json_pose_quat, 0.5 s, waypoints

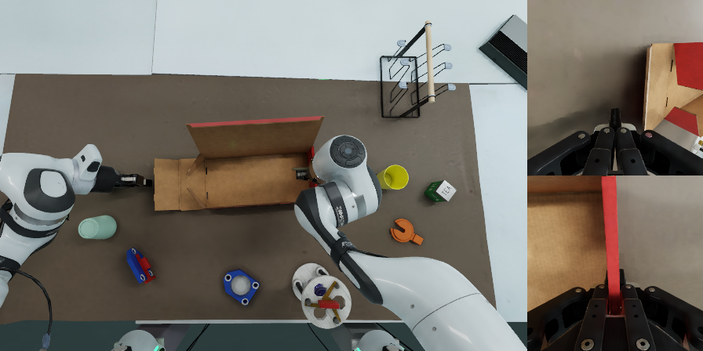R 577 -168 39, 0 0 -100, 4 -100 0, 10. L 553 355 44, 2 -59 -81, 4 -80 59, 1. Camera 458 11 882, 15 -2 -99, 1 -100 2
{"right": {"position": [0.577, -0.168, 0.039], "rotation": [0.002, 1.000, 0.019, -0.002], "gripper": 0.010}, "left": {"position": [0.553, 0.355, 0.044], "rotation": [0.312, 0.950, 0.021, 0.003], "gripper": 0.001}}

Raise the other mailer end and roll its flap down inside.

{"right": {"position": [0.576, -0.168, 0.034], "rotation": [0.001, 1.000, 0.019, 0.000], "gripper": 0.000}, "left": {"position": [0.556, 0.357, 0.041], "rotation": [0.311, 0.950, 0.018, 0.005], "gripper": 0.000}}
